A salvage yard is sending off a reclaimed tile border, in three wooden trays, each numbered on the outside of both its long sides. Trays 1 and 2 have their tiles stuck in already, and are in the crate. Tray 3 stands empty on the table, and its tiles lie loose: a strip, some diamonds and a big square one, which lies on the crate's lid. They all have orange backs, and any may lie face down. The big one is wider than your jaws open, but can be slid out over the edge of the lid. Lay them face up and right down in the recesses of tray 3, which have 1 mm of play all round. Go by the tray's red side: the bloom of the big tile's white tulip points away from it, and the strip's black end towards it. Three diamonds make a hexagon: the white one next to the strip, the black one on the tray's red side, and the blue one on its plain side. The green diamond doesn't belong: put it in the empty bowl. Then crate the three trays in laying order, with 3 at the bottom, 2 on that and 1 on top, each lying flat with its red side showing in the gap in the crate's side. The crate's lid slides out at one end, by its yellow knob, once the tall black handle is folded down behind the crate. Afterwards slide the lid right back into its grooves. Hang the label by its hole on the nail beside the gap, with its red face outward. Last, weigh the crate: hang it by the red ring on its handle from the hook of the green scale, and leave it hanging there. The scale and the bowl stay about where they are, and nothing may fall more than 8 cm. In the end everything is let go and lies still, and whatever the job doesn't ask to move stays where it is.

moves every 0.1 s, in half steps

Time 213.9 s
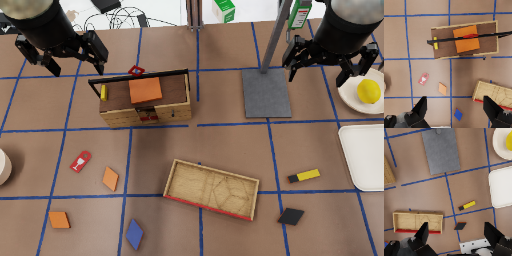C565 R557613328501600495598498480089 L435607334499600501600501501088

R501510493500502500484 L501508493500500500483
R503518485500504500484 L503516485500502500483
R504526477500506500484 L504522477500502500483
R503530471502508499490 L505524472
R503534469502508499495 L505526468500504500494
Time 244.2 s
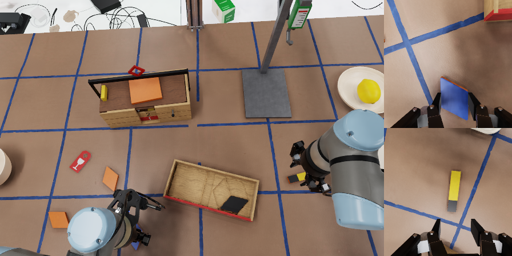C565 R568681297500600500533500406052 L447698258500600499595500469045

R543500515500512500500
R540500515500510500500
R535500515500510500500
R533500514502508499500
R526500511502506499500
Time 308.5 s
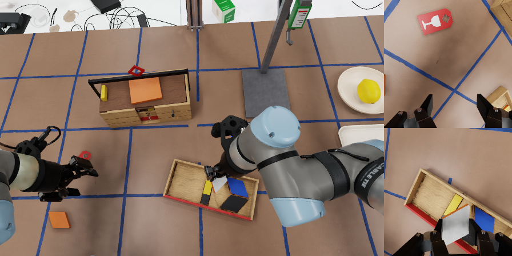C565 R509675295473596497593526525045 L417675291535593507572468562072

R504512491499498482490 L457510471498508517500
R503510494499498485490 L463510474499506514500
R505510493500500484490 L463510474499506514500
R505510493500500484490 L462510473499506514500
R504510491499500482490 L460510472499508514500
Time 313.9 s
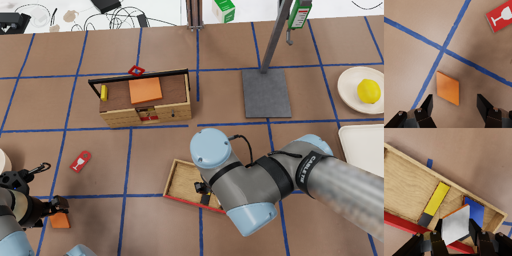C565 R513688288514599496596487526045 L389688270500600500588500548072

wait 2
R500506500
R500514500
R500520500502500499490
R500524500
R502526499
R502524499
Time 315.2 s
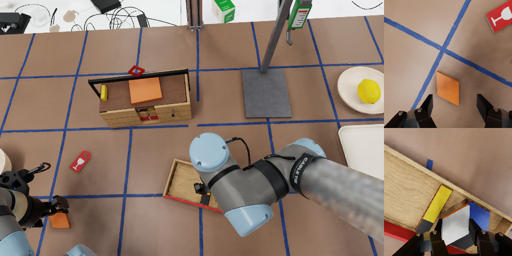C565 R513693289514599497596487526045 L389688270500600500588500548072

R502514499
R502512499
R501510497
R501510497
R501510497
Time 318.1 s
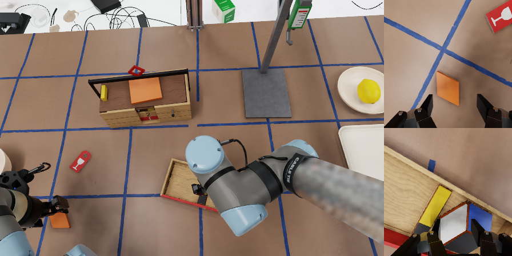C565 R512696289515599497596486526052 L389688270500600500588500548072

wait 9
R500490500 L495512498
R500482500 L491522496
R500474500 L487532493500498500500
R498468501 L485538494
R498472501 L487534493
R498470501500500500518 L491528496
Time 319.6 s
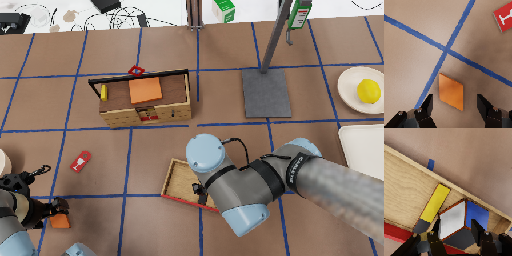C565 R512693289516599497596486526052 L388692269500600500588500548072

R498470501500500500518 L494520497
R498468501500500500518 L496516497
R498468501500500500518 L499512498
R498470501501500502506 L499510498
R498472501 L499510498
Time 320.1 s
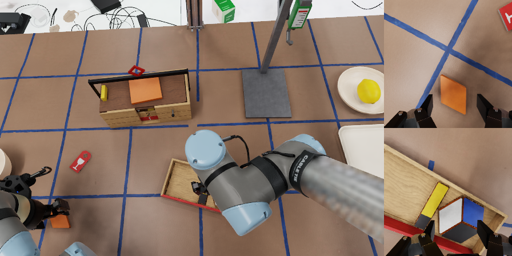C565 R512689289516599496596486526071 L387695269500600500587500549072

R496474502 L499508498
R499476503 L499508498
R499478503 L500508500
R499480503 L500506500
R499482503 L500506500
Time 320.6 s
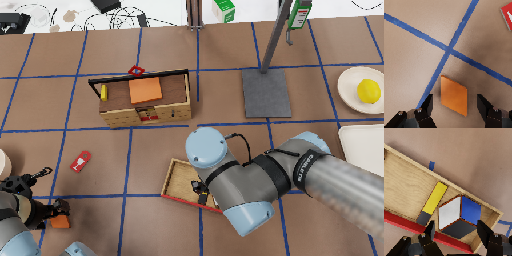C565 R512685289515599497596486526071 L387696269500600500587500549072

R498484501 L500506500
R498484501 L500504500
R498486501 L500504500
R496486502 L499504498
R496488502 L501504497
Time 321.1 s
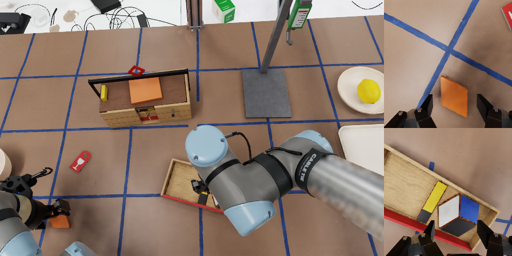C565 R512684289515599497596486526071 L387696269500600500587500549072

R496490502 L501504497
R498492501 L502504499
R498494501 L500506500
R498496501 L500506500
L500508500
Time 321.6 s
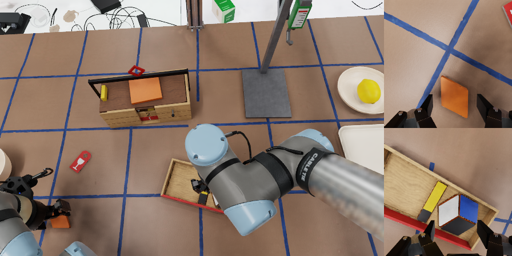C565 R512682289515599497596486526071 L387697268500600500587500549072

L500508500
L500508500
L500508500
L500506500
L500506500
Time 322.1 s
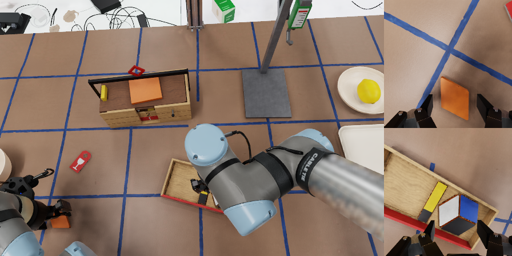C565 R512682289515599497596486526071 L387698268500600500587500549072

L500504500500498500460
L500502500500498500460
L500500500500498500460
hold
L500500500500500500460
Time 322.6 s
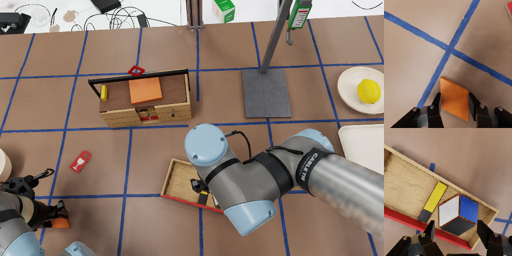C565 R512682289515599497596486526071 L387699269500600500587500549046

L500500500500500500460
L500498500500500500460
L500498500500500500460
hold
hold
hold
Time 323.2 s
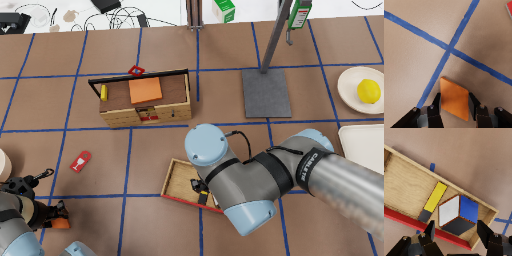C565 R512682289515599497596486526071 L387698268500600500587500549046

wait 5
L500488500
L500478500
L500466500
L500458500
L500454500
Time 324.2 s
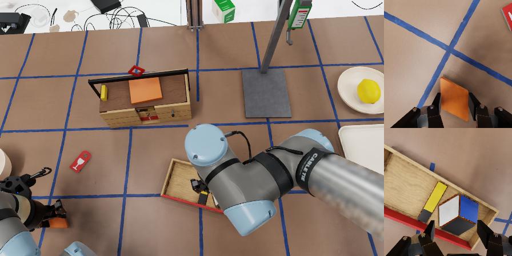C565 R512682289515599497596486526071 L387695268500600500587500549046

L500452500
L502450499
L502450499
L500450500
L500450500
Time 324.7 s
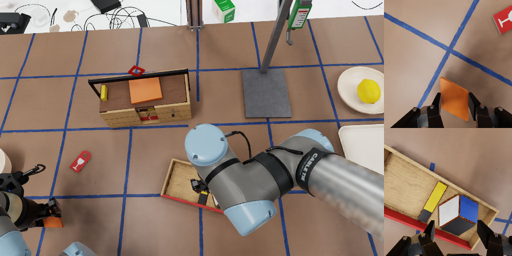C565 R512682289515599497596486526071 L387687268500600500587500549046

L498450501
L498450501
L496450502
L496450502
L496454502
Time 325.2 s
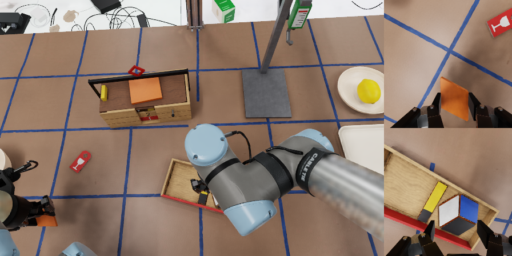C565 R512682289515599497596486526071 L386680269500600500587500549046

L488462507
L479470511
L470478516
L466482521
L462484523
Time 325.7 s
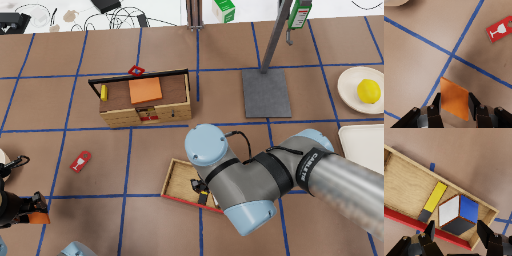C565 R512682289515599497596486526071 L383675271500600500587500549046

L461486524
L461486524
L458490523
L458492523
L456496524
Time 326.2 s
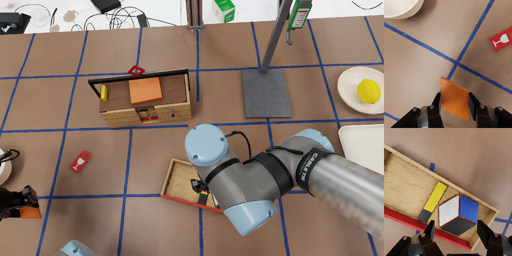C565 R512682289515599497596486526071 L377674274500600500587500549046

L457498526
L457498526
L457500526
L457500526
L458500523
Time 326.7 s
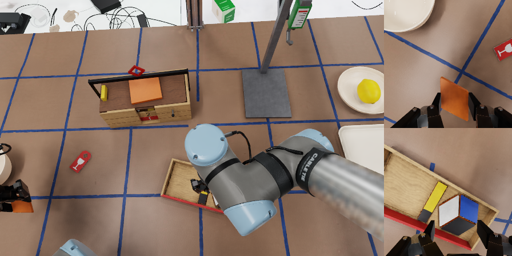C565 R512682289515599497596486526071 L371673278500600500587500549046

L456500524
L456500524
L457500526
L457500526
L457500526
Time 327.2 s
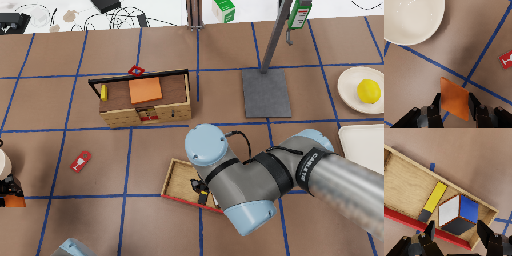C565 R512682289515599497596486526071 L365673281500600500587500549046

L457500526
L457500526
L456500524
L456500524
L456500524
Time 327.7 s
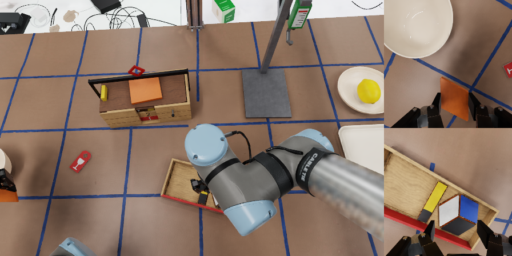C565 R512682289515599497596486526071 L358673285500600500587500549046

L457500526
L457500526
L457500526
L457500526
L457500526
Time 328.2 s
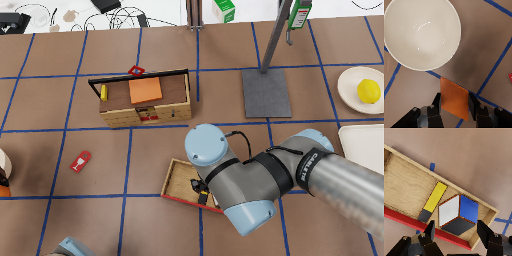C565 R512682289515599497596486526071 L352673289500600500587500549046

L458500523
L456500524
L456500524
L457500526
L457500526
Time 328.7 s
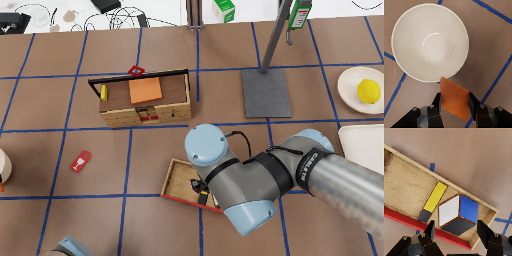C565 R512682289515599497596486526071 L345673292500600500587500549046

L457500526
L457500526
L457500526
L457500526
L460500522
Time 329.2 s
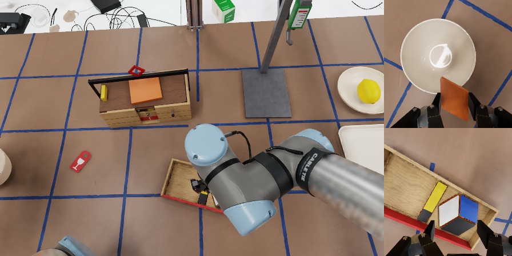C565 R512682289515599497596486526071 L339673296500600500587500549046

L461500521
L467500518
L470500516
L475500516
L476502515
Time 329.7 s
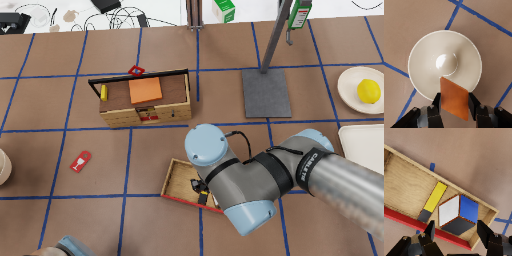C565 R512682289515599497596486526071 L334672299500600500587500549046

L478502514
L479502511
L482502510
L484502509
L486502508
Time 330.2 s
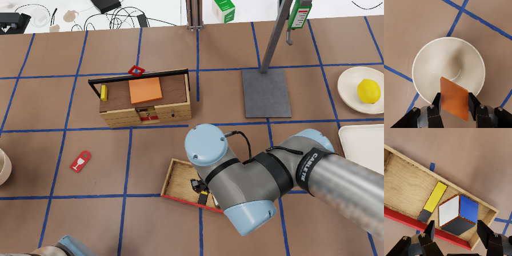C565 R512682289515599497596486526071 L331672300500600500587500549046

L488500507
L488500507
L489500506
L492502507
L492502507
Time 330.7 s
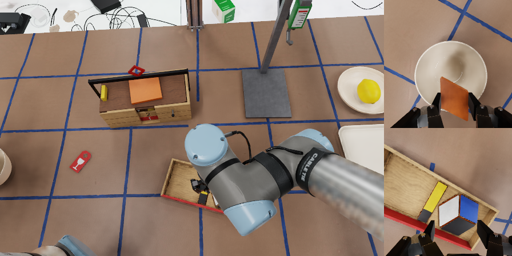C565 R512682289515599497596486526071 L329672301500600500587500549046

L494502506
L493502504
L493502504
L493502504
L493502504
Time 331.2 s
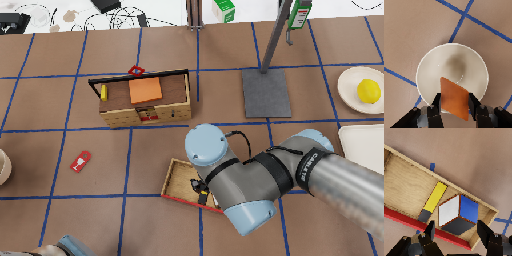C565 R512682289515599497596486526071 L328672302500600500587500549046

L493502504
L493502504
L493502504
L494502506
L496502505
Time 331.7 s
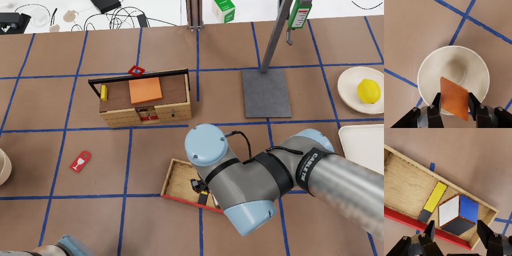C565 R512682289515599497596486526071 L327672302500600500587500549046

hold
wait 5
L499512503
L498522505
L496532509
L494540510
